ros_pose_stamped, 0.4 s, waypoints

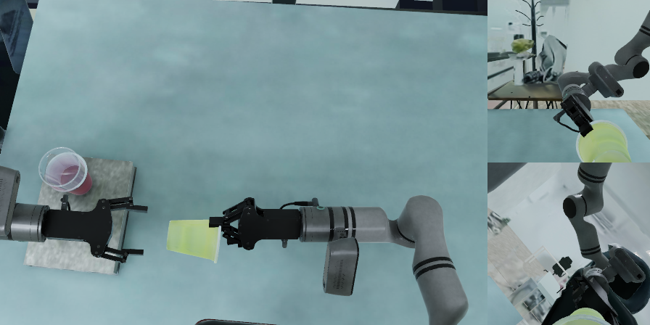R 266 62 197, -7 100 2, 64 3 77, 3. L 246 185 201, 3 -98 -17, -100 -3 0, 63. Camera 126 6 963, 30 2 -95, 7 -100 0
right_pose: {position: {x: 0.2656, y: 0.0617, z: 0.1971}, orientation: {x: -0.213, y: -0.665, z: -0.663, w: 0.268}}
right_gripper: {position: 0.0031}
left_pose: {position: {x: 0.2464, y: 0.1846, z: 0.2010}, orientation: {x: 0.550, y: -0.533, z: 0.460, w: 0.449}}
left_gripper: {position: 0.0629}

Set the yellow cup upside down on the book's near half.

right_pose: {position: {x: 0.2640, y: 0.0676, z: 0.2040}, orientation: {x: -0.203, y: -0.646, z: -0.682, w: 0.275}}
right_gripper: {position: 0.0000}
left_pose: {position: {x: 0.2450, y: 0.1764, z: 0.1998}, orientation: {x: 0.543, y: -0.540, z: 0.454, w: 0.456}}
left_gripper: {position: 0.0641}
